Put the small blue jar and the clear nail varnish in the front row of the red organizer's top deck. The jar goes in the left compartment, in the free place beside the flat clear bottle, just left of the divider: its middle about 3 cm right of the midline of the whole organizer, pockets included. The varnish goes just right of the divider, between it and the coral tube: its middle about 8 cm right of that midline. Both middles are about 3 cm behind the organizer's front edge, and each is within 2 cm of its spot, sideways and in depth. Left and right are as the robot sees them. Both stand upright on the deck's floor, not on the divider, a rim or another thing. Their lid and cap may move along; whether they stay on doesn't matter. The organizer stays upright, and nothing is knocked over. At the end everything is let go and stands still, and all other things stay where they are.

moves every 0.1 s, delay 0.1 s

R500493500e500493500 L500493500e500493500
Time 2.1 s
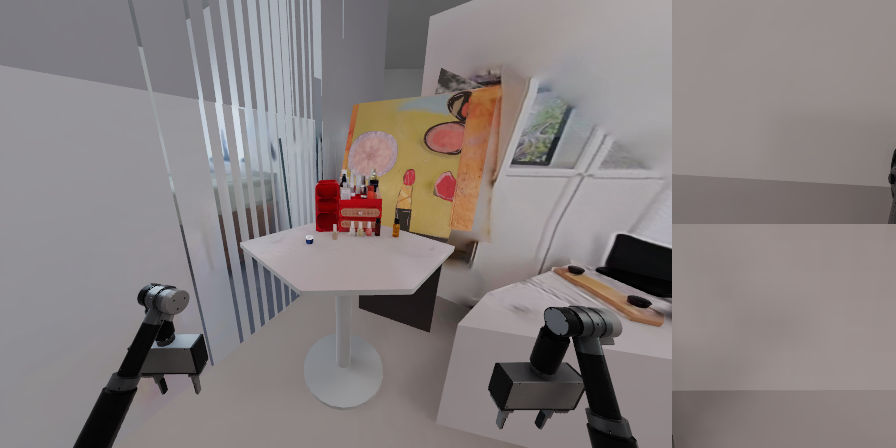C520 R608654334500600500600500499082e618650282 L398656354499600497600501501082e392644295 E500519

R500486499e499486500 L499486500e500486500
R500484500e499482496 L498483501e500481497
R499482499e499479496 L498481499e500479497
R499482499e499481498 L499482499e500481498
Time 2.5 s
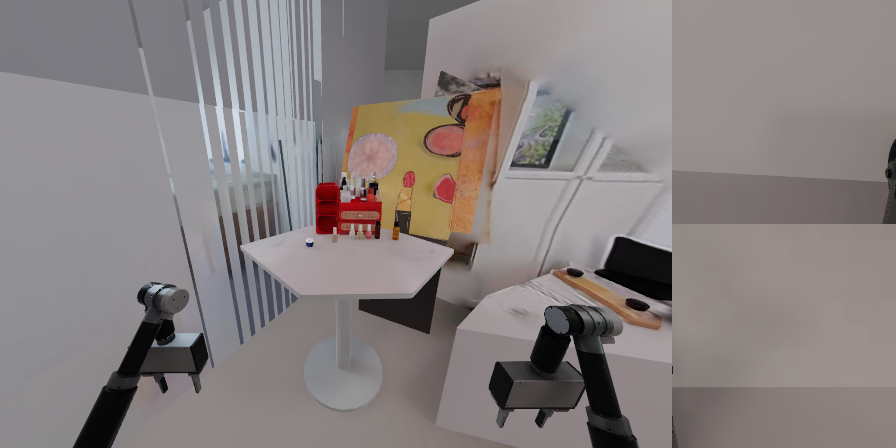C520 R608654334500600501600500499082e619650283 L398656354500600497600500500082e392645295 E500519

R499482499e499482500 L499482500e500482499
R499482499e499483500 L498482500e500482500
R500483500e498481496 L498483501e500481497
R500482499e498480496 L499481500e500479497
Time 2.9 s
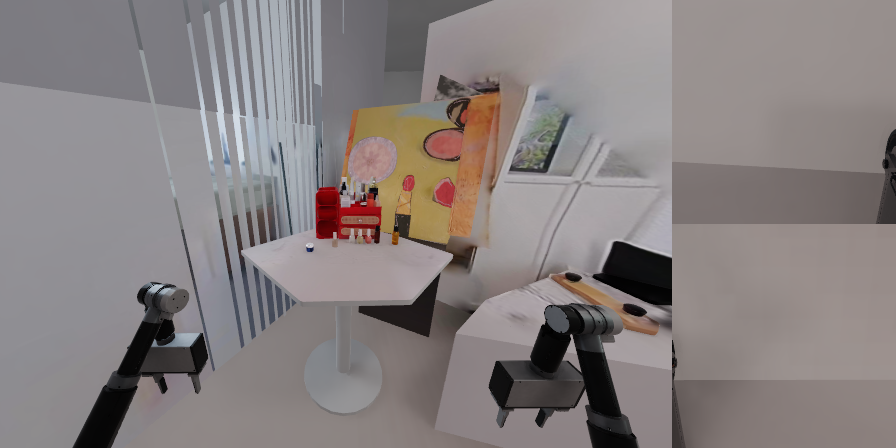C520 R608653334501600500600499499082e619650283 L398655354500600497600500500082e392645295 E500519

R499482499e499481498 L499481499e500481499
R499482499e499482500 L498482499e500482499
R500483500e498481496 L498483500e500481497
R500482499e499480496 L499482500e500479497
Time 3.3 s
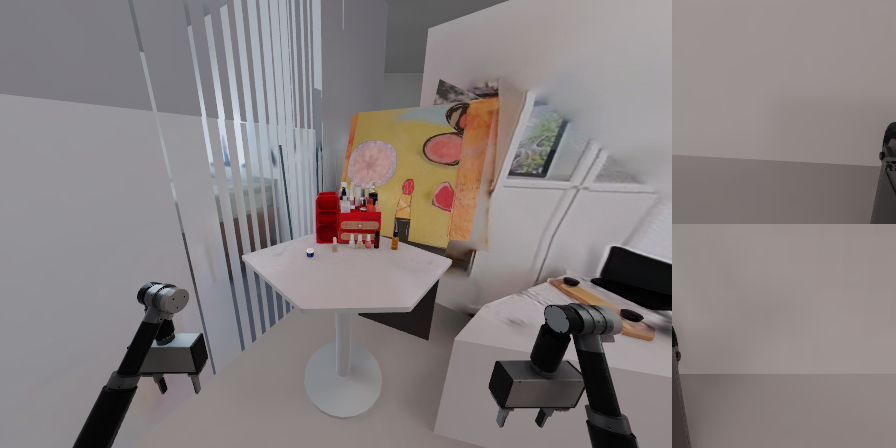C520 R608653334501600500600499499082e619650283 L398655354500600497600500501082e392645295 E500519

R499482499e499481498 L499482500e500481499
R499482499e499482499 L498482500e500482499
R499483500e499481496 L498483500e500480497
R500482498e499480495 L499481499e500479497
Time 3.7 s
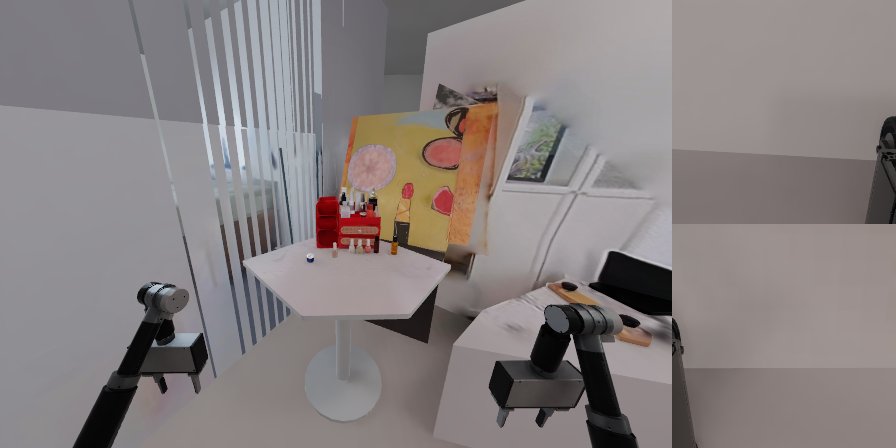C520 R608653334501600501600499499082e619650283 L398655354500600497600500501082e392645295 E500519

R500482498e499481498 L499481500e500481499
R499482499e499482499 L498482500e500482499
R499483500e498481496 L498483500e500481497
R499482499e498479496 L499481500e500479497
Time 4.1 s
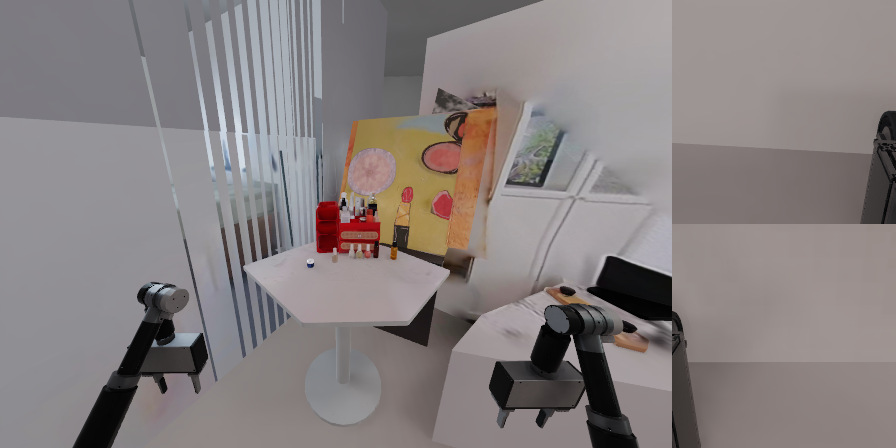C520 R608653334501600500600499499082e619650283 L398655354500600497600500501082e392645295 E500519

R500482499e499481498 L499482500e500481499
R500482499e499482500 L498482500e500482499
R499483500e499481496 L498483500e500481497
R499482499e499479496 L499481499e500479497
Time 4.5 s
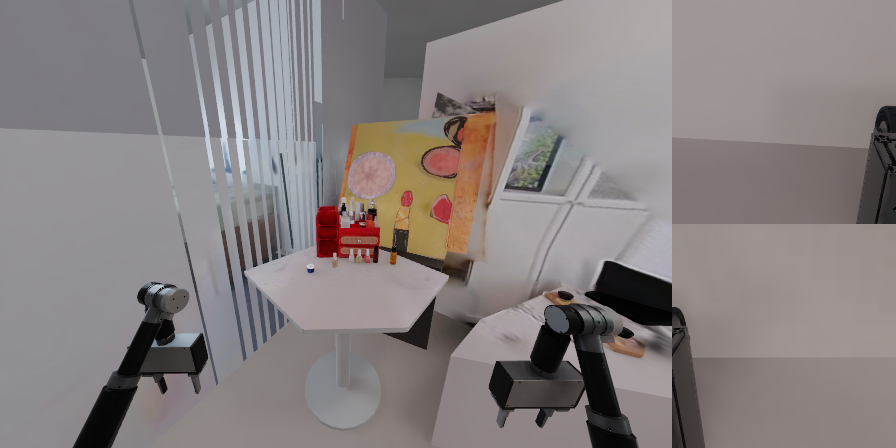C520 R608653334501600501600499499082e619650283 L398655354500600497600500501082e392645295 E500519

R500482499e499481498 L499481499e500481499
R499482499e499482500 L498482500e500482500
R499483500e498481496 L498483501e500481497
R500482498e498480496 L499481500e500479497
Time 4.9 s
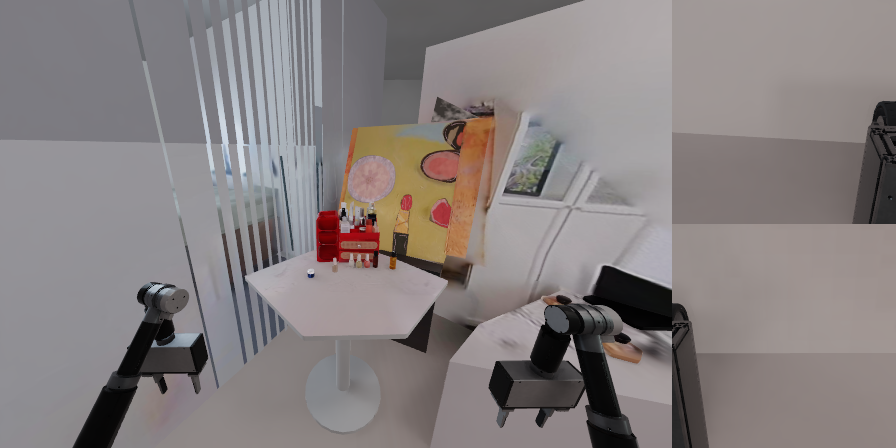C520 R608653334501600501600499499082e619650283 L398655354500600497600500500082e392645295 E500519

R500482498e499481498 L499482499e500481498
R499482499e499482500 L499482499e500482499
R499482499e499482500 L498482500e500482500
R499482499e499482500 L498482500e500482500
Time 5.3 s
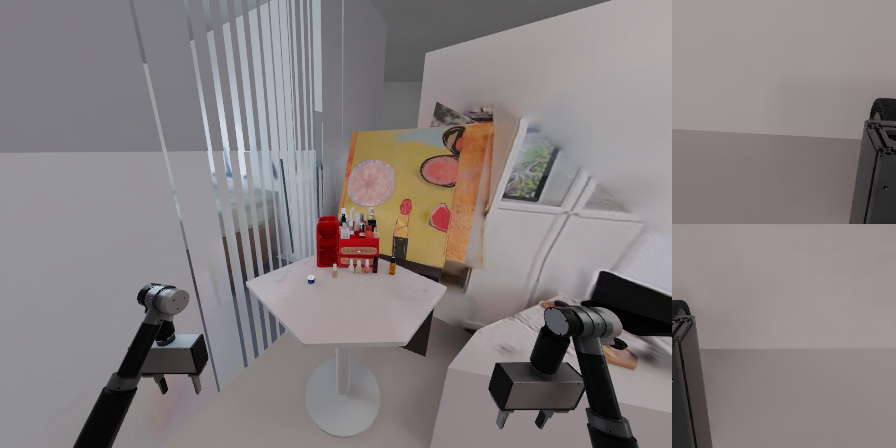C520 R608654334501600500600499499082e619650283 L398656354500600497600500500082e392645295 E500519

R499482499e499482500 L499482500e500482500
R499482500e499482500 L499482500e500482500
R500483501e499481496 L498483500e500481497
R500482499e499480496 L498481500e500479497
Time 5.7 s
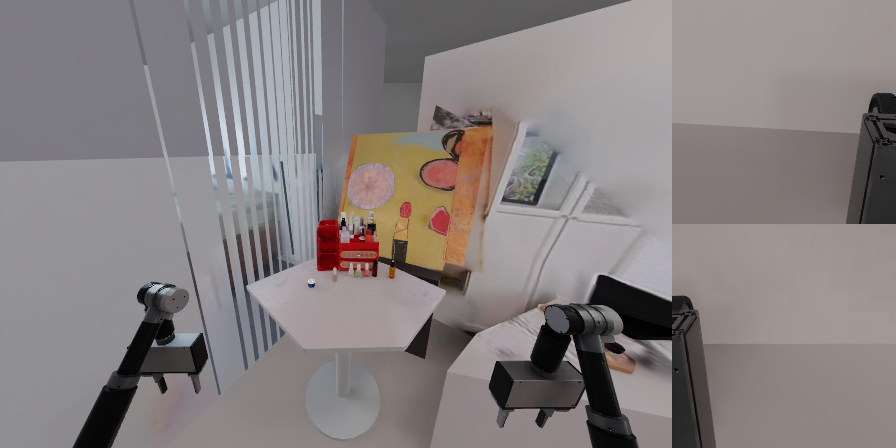C520 R608653334501600500600499499082e619650283 L398655354500600497600500501082e392645295 E500519

R500482499e499481498 L499482500e500481499
R500482499e499482499 L499482500e500482499
R500483500e499481496 L498483500e500481497
R499482499e499479496 L498481499e500479496
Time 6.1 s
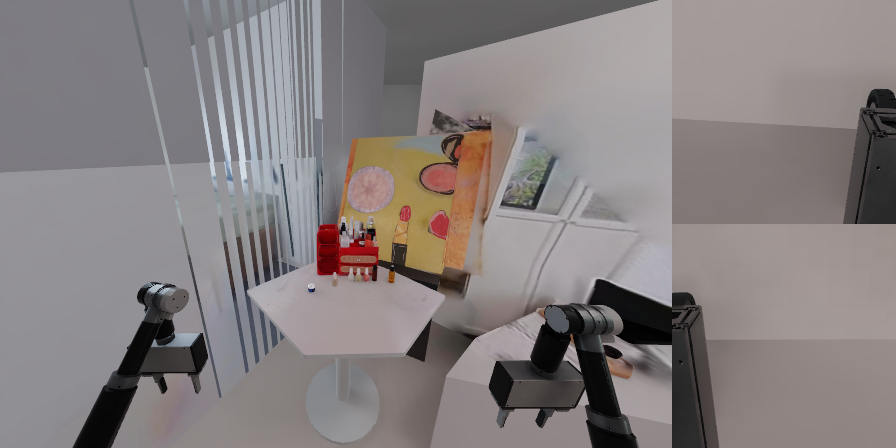C520 R608653334501600500600499499082e619650283 L398655354500600497600500501082e392645295 E500519

R499482499e499481498 L499481499e500481498
R500482499e500482499 L499482500e500482499
R500483500e499481496 L498483500e500481497
R500482499e499480496 L498482500e500479497
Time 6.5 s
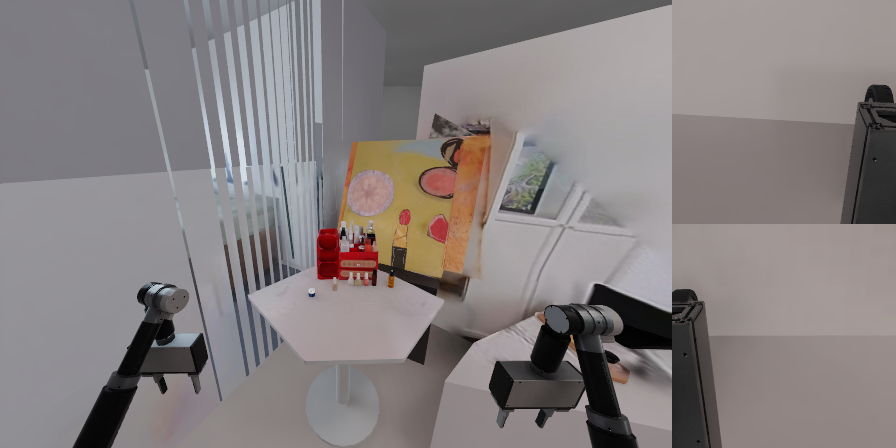C520 R608653334501600500600499499082e619650283 L398655354500600497600500501082e392645295 E500519

R500482499e500481498 L499482500e500481499
R500482500e499482500 L499482499e500482499
R500484501e499482496 L498483500e500482497
R499490499e499487496 L498489500e500487497
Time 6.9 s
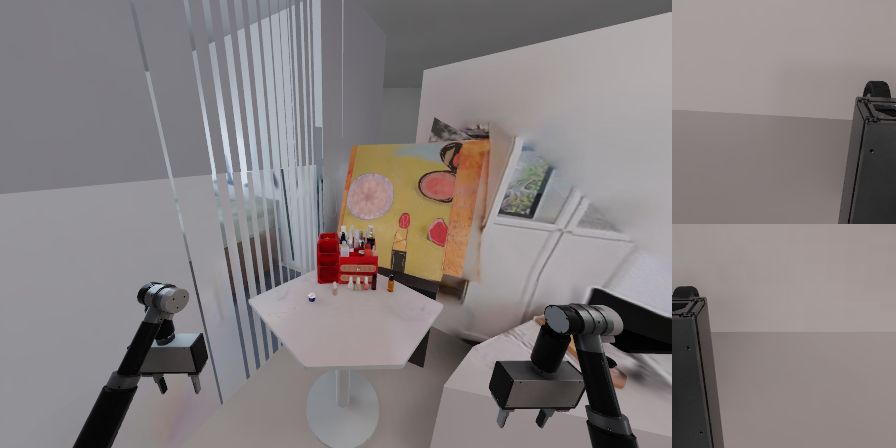C520 R608653334501600500600499499082e619650283 L398655354500600497600500501082e392645295 E500519

R499496498e499496498 L499496500e500495499
Re499500499 Le500500499
Re500500499 Le500500499
Re500499499 Le500500499
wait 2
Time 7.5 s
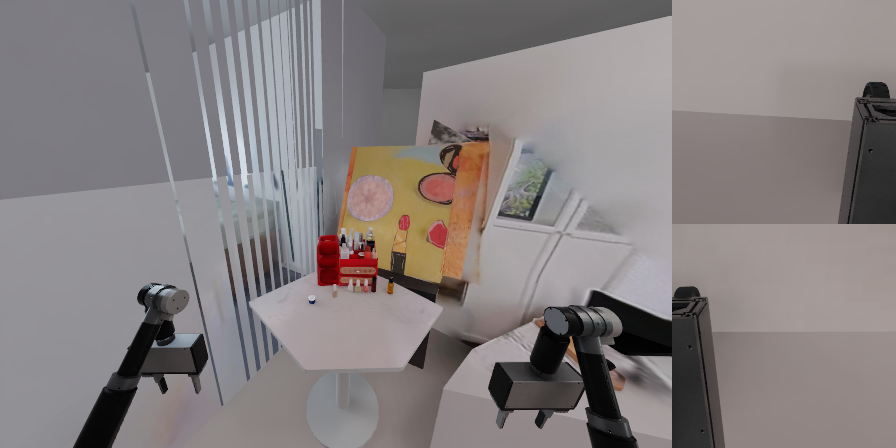C520 R608654334501600500600499499082e618650283 L398656354499600497600501501082e392645295 E500519

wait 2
B505501505
B510501510
B515502514
B518502515
B519503516
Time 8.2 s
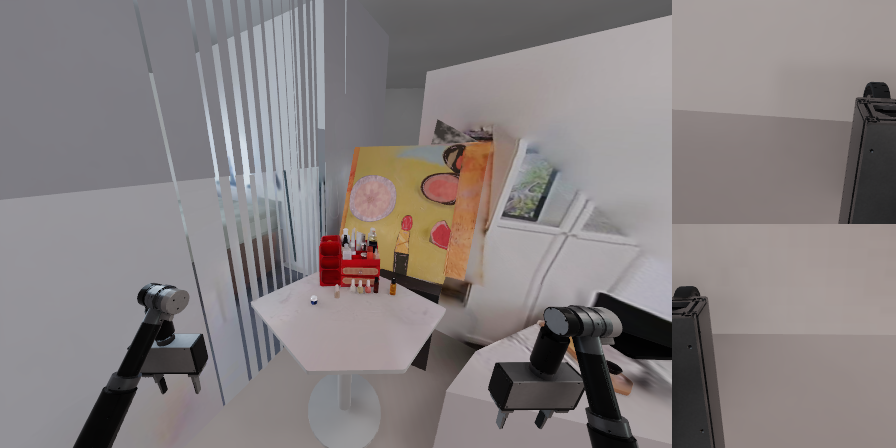C520 R608654334501600500600499499082e618650283 L398656354499600497600501501082e392645295 E500519

B520503517
B520503517
B520503517
B520503517
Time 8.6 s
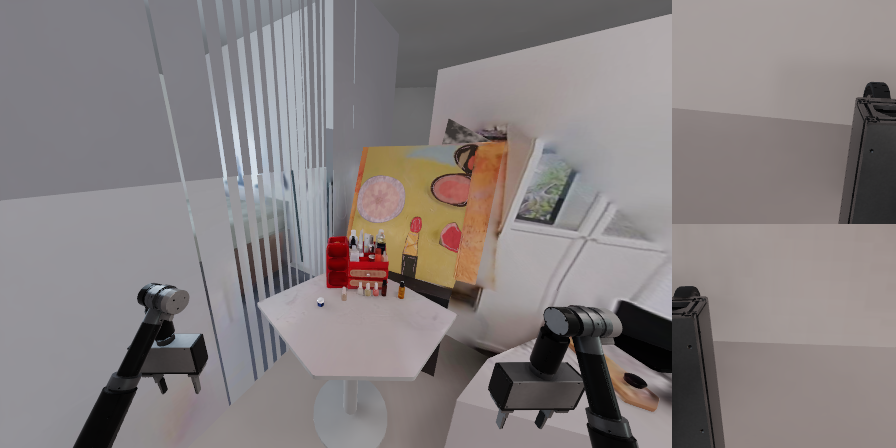C520 R608654334501600500600499499082e618650283 L398656354499600497600501501082e392645295 E500519

B520503517
B519502517
B519502517
B519502517
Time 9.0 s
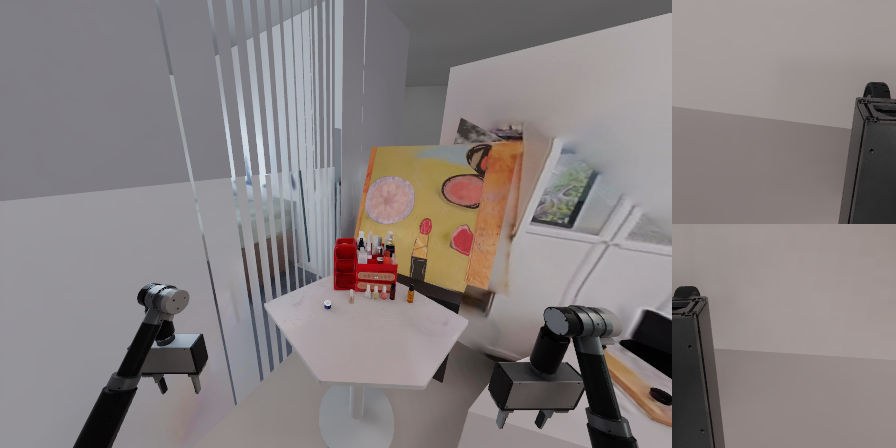C520 R608654334501600500600499499082e618650283 L398656354499600497600501501082e392645295 E500519

B520503517
B520503517
B520503517
B520503517
